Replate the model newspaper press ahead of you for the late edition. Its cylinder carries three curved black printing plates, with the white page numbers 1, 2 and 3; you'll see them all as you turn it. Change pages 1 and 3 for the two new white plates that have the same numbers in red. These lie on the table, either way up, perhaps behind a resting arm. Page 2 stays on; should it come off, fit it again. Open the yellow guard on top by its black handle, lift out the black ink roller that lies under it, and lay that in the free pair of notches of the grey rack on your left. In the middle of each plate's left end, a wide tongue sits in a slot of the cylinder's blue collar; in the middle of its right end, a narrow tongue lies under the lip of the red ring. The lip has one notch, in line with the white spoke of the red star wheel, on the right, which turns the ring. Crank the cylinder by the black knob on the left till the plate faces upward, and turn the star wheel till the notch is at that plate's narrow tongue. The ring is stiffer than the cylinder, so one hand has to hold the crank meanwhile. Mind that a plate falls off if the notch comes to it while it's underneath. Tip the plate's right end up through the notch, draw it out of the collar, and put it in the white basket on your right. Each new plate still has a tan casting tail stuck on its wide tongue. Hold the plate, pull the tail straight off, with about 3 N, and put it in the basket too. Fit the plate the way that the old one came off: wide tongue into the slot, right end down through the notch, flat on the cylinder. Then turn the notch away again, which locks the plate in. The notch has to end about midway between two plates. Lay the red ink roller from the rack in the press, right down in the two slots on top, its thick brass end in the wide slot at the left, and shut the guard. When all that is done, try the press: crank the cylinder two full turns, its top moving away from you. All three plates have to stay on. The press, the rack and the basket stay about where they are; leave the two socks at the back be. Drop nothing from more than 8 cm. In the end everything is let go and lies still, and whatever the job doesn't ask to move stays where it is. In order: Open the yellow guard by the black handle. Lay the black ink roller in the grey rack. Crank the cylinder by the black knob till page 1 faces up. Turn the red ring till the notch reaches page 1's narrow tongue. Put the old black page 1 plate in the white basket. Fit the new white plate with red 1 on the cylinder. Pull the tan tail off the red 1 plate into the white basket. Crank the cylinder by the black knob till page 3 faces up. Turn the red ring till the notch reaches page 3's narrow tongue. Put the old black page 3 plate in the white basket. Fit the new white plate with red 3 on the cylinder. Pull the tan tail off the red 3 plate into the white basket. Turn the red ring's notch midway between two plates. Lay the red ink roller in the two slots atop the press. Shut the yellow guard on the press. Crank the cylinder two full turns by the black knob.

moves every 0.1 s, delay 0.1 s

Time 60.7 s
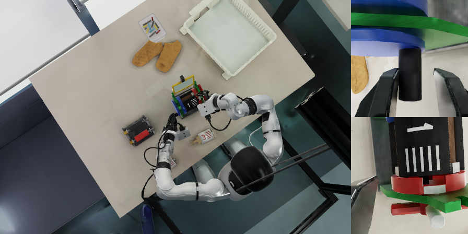C583 R526831306444582513462461584066e588809300 L501855296520546587524584451025e490804221

R493502501505500497500 L501496502
R492500500505500498500 L501496502
R492500500505500498500 L500496502
R493499501505500498500 L500496502
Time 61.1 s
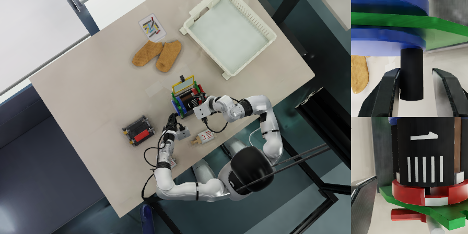C583 R524833304448584516459459582067e584808300 L501855296520545587524584451024e490804221

R495498503504500499500 L500496502
R497497504503501501500 L501496501
R497496503 L501496501
R497496503 L500497502
